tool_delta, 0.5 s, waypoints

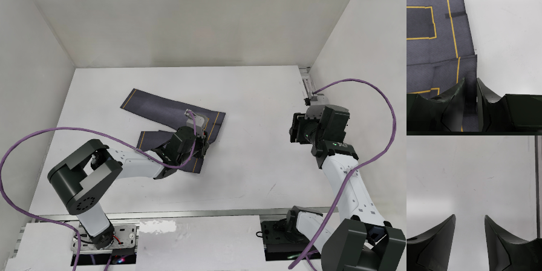R 337 699 430, -4 59 81, 100 1 5, 39. L 19 782 418, 54 47 70, 84 -23 -49, 12. Camera 856, 1 87 50, 100 -1 0

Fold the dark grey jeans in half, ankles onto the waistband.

R500500500500500500499 L563516475458504504488
